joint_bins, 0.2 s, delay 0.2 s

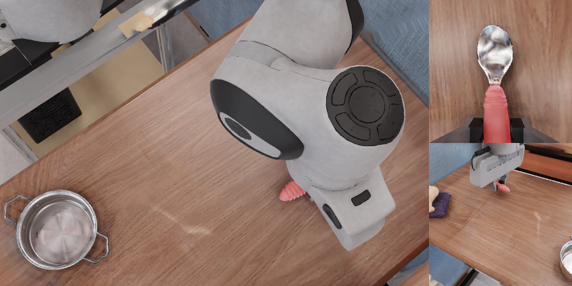R joints 2 25 7 -144 -9 166 -18, 433 88 28, -6 1 -100, 98 -18 -6, 22. Camera 515 -141 780, -25 22 -94, 65 76 0

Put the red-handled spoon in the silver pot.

129 128 127 128 128 128 128 0
